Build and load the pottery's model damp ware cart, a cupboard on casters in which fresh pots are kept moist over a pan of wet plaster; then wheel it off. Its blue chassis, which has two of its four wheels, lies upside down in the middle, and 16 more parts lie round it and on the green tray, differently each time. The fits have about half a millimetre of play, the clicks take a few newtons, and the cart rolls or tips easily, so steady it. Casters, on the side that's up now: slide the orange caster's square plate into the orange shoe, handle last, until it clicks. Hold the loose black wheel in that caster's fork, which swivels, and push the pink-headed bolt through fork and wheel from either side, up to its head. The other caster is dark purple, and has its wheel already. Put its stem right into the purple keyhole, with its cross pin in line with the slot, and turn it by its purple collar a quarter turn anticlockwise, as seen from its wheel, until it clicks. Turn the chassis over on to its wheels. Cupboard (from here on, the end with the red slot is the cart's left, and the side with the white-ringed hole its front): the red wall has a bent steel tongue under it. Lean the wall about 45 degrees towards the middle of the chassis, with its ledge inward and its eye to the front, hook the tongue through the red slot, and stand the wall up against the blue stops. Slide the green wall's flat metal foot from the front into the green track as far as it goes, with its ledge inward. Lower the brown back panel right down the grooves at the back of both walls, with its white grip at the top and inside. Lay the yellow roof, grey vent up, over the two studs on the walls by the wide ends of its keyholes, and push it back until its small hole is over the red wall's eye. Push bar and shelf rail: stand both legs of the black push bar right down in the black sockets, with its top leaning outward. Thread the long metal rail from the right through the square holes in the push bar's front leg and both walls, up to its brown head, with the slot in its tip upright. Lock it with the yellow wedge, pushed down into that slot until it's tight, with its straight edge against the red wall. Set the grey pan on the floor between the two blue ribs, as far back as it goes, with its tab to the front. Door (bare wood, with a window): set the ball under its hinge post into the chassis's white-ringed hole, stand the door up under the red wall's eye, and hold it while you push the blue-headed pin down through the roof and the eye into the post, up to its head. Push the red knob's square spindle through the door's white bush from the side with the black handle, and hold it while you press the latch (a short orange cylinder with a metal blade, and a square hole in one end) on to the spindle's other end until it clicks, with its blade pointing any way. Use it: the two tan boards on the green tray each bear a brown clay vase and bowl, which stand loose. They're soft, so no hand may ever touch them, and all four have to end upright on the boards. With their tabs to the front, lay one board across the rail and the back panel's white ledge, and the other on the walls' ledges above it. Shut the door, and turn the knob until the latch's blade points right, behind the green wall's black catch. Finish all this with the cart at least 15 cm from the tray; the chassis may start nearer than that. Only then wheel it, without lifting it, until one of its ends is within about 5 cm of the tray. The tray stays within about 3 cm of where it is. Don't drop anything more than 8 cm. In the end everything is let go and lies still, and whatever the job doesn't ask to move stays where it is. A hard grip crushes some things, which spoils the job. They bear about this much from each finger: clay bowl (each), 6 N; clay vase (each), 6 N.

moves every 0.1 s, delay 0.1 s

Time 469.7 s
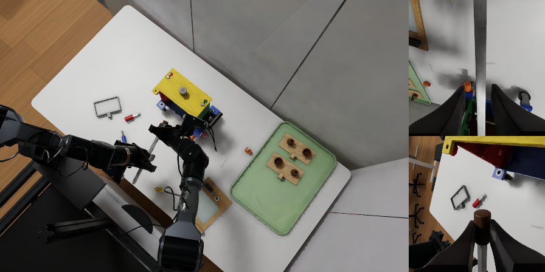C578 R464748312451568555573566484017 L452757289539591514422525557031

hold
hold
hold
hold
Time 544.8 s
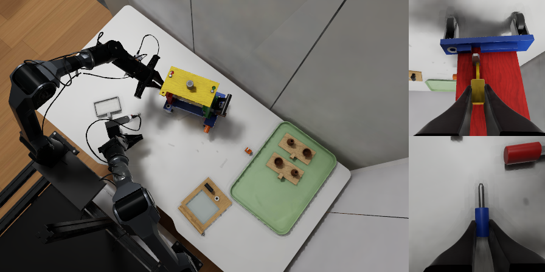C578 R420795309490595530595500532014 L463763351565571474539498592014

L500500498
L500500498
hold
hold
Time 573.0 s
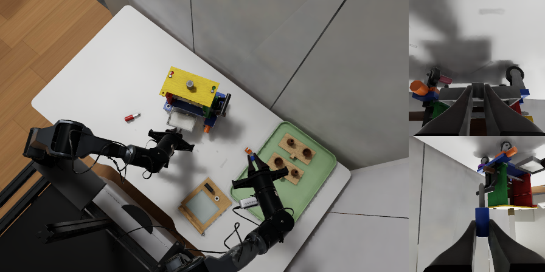C578 R534734284479548585403501475014 L474778315522578559407499536014

L509494510500505499490
L508494510501504499490
L507494510
L505494508
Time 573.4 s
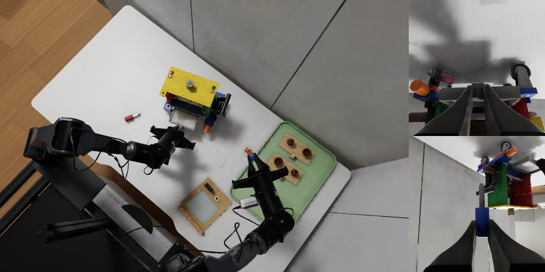C578 R534734284479548585403501475014 L476778317524578558408499540014

L506494508
L507495509
L507494508
L506494507
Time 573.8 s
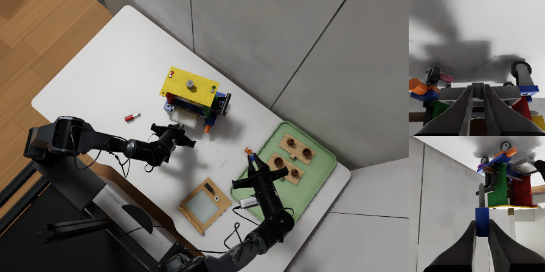C578 R534734284479548585403501475014 L476778319525578557409499541014

L505495506
L504496503
L505496502
L505496502
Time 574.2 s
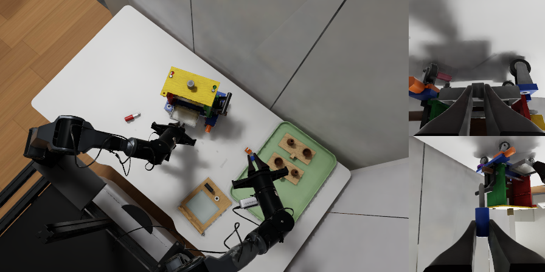C578 R534734284479548585403501475014 L476778320524578558409499540014

L505496502
L505496502
L505496502
L504496502
L502497501
L501498501
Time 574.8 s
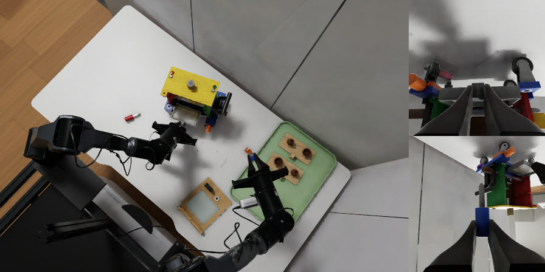C578 R534734284479548585403501475014 L477777321525578558409499541014

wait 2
L502499502500498499490
L505499503500497499490
L505499505500497499490
L503499507
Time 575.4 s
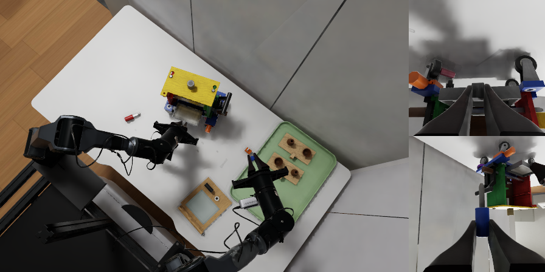C578 R534734284479548585403501475014 L479777321526577558409501541014

L500500508
L499500509
L499500508
L499500508
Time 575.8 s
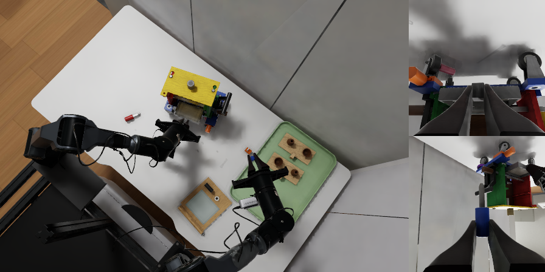C578 R534734284479548585403501475014 L480777323526577558408501540014

L500500507
L500500508
L500500505
L499500502
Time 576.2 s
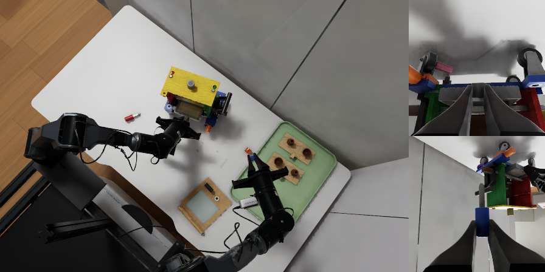C578 R534734284479548585403501475014 L480777326525577559408500539014

hold
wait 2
L500500503
L500501507
L502501509
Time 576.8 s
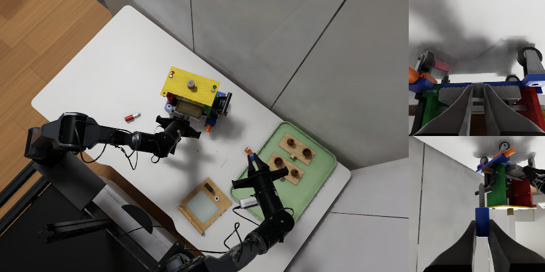C578 R534734284479548585403501475014 L480777327525577559408500539014

L503501511
L504501510
L504501510
L504501510
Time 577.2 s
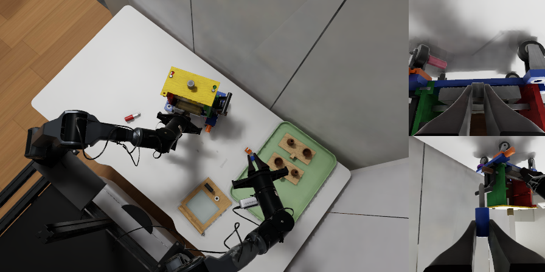C578 R534734284479548585403501475014 L481777331524577559408500538014

L504502509
L503502506
L502501505
L502501506
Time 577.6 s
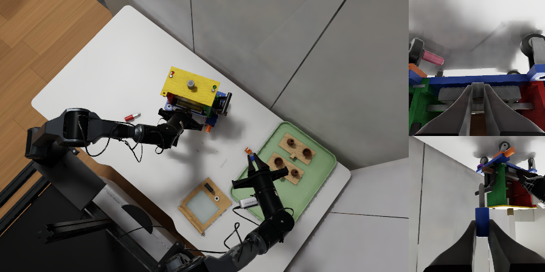C578 R534734284479548585403501475014 L482777334524577559408500538014

L502501506
L503501506
L503501505
L502502503
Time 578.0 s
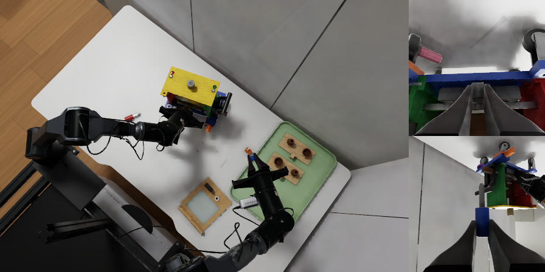C578 R534734284479548585403501475014 L483777336524577559408500539014

hold
hold
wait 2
L500501500
L501501501
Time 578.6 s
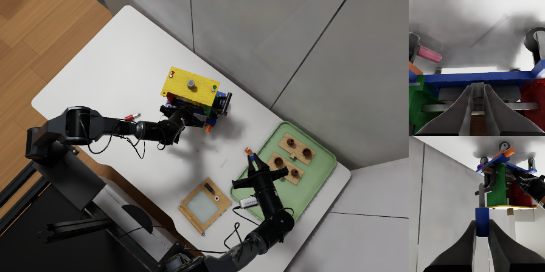C578 R534734284479548585403501475014 L483778336524577559408500539014

L501501502
L501500503
L501500502
L501501502
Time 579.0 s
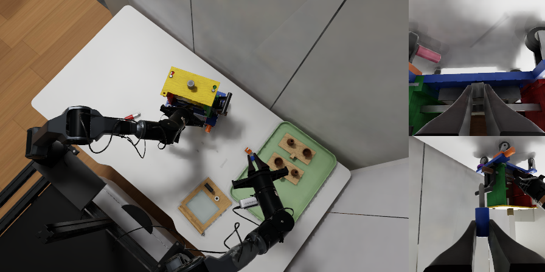C578 R534734284479548585403501475014 L484778337524577558408500538014

L501502501
L501502501
hold
hold
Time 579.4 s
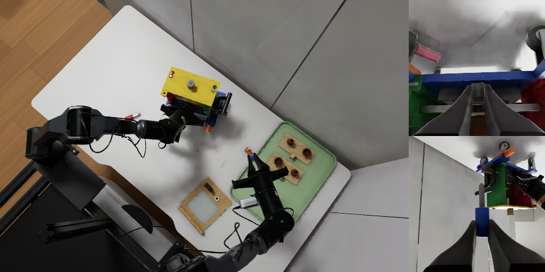C578 R534734284479548585403501475014 L484778337524577558408500538014

hold
hold
L500501500500499500516
L500501500500499500516
L499501500500499500513
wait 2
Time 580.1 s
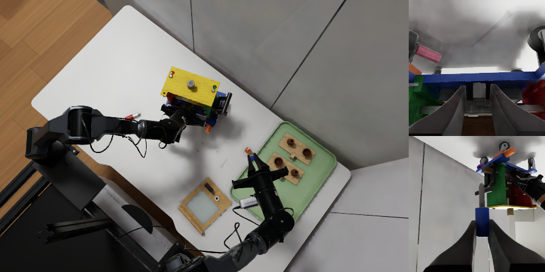C578 R534734284479548585403501475014 L484778337525577558408500538028

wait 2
L497498492
L495495484
L490494474497499501500
L485492465496498501500
L482497461490495501505
L480503461485492501505
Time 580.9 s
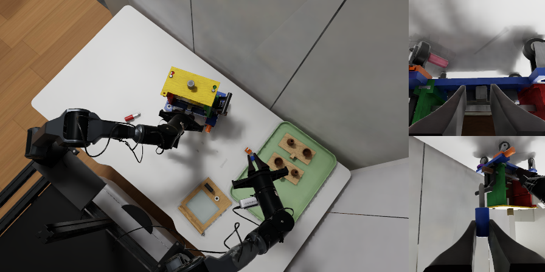C578 R534734284479548585403501475014 L482777330524579556407502538029

L481508462481489502500
L481511463479488502500
L484510463478489502500
L487508463478489501500
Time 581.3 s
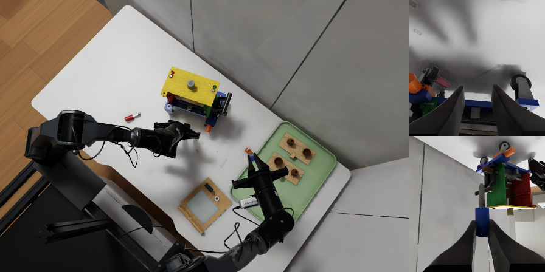C578 R534734284479548585403501475014 L477780319518589542403508525033

L490506462478490501500
L492505462478490500500
L495503462477490500500
L498502462477490499500
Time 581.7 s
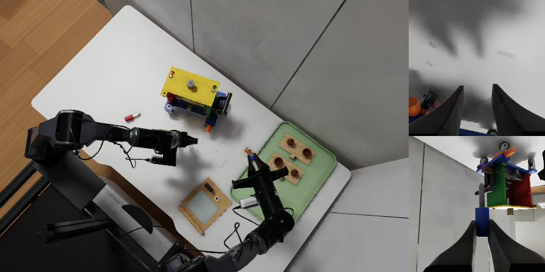C578 R534734284479548585403501475014 L475783307513597522401511510033

L501500461477491498500
L504498462477491497500
L508496462477490497500
L509495463477490496500
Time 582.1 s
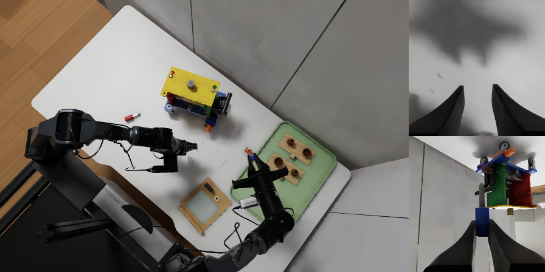C578 R534734284479548585403501475014 L474784295513599499401513496033

L512494464477489496500
L514495465478489495500
L515496467478488496500
L516496469479487496500
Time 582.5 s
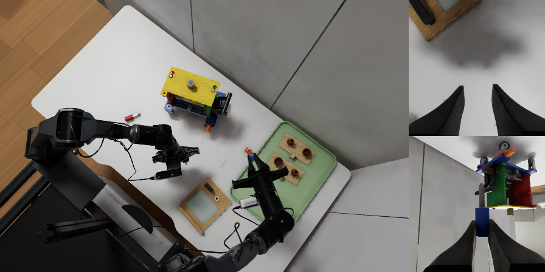C578 R534734284479548585403501475014 L478783284518596477403514480033

L517497473479486496500
L519496476479486496500
L520496480480485496500
L520497482481484497500
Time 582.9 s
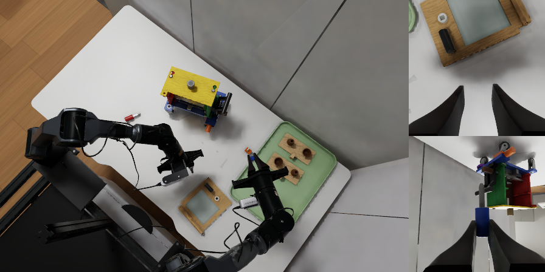C578 R534734284479548585403501475014 L483782276528587460408512463033

L521497486482484497500
L521498488482483497500
L521499492484484497500
L519500494487485498500
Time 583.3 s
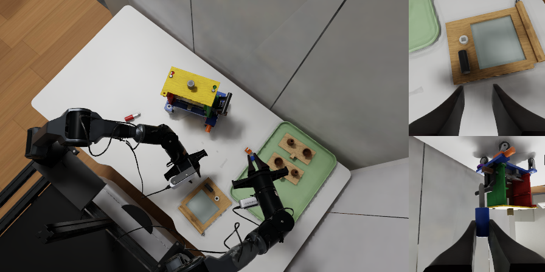C578 R534734284479548585403501475014 L491781271539577450417506445033

L513501497491490499500
L509503496494493500500
L508504495495495500500
L509504495496496499500
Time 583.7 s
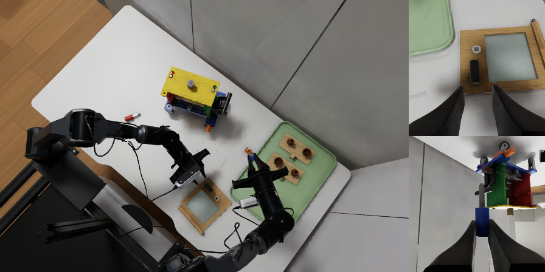C578 R534734284479548585403501475014 L495782270546572448424502435033

L509502495497497499500
L508501494498498499500
L507502492
L506503491
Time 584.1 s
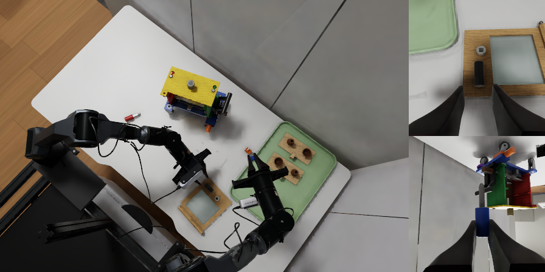C578 R534734284479548585403501475014 L497784270548571448426501433033

L505502492
L503500493
L502498495
L502497495
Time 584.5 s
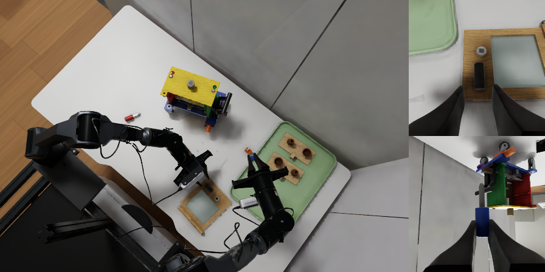C578 R534734284479548585403501475014 L498785269548571448426501433033

L502497495
L502497495
L502497495
L502497495
L501498495
L501499497
hold
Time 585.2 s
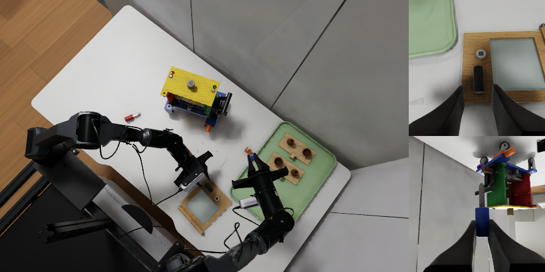C578 R534734284479548585403501475014 L498785268548571448426501433033

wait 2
L503503496
L506507492
L508511490
L508512489
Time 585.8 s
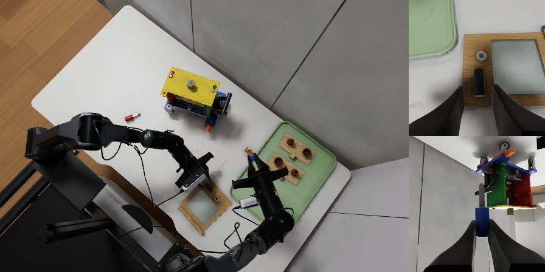C578 R534734284479548585403501475014 L500786267548570448426501432033

L506508493
L505507494
L505505495
L505506495
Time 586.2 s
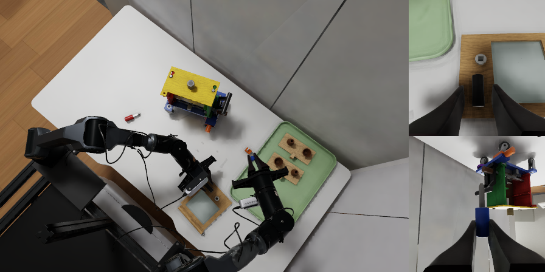C578 R534734284479548585403501475014 L502789264548571448426500432033

L505505495
L504505495
L504505495
L503505496
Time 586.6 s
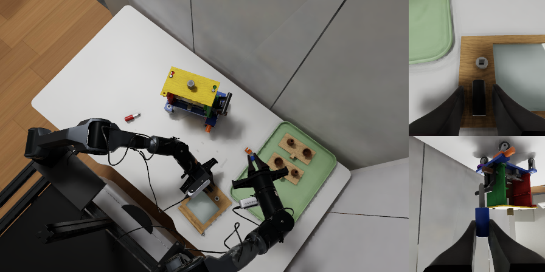C578 R534734284479548585403501475014 L503791262548570448427500432033

L502504497500500499467
L501502499501500499467
L500501500501500499481
L499501500501501500486
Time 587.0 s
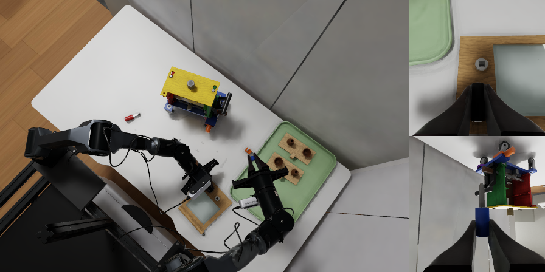C578 R534734284479548585403501475014 L504792262549570448427500431015

L499501500501501500486
L499500500501501500486
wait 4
L499484502499498501490
L498467505497496502490
L495461510493490506490
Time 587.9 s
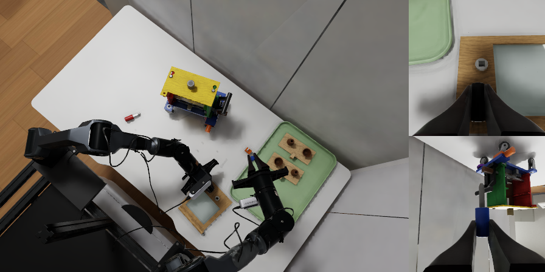C578 R534734284479548585403501475014 L504791262549571449428499431015

L493459514490485508490
L490466516487482511490
L489472519487480512490
L488476519487480512490
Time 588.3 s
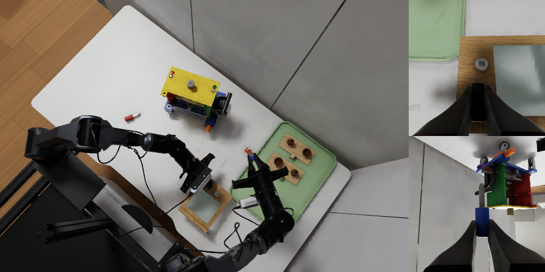C578 R534734284479548585403501475014 L502781265551571451440488421015

L487477518486480511490
L487477518486480511490
L488478518486480510490
L488478518486479510490
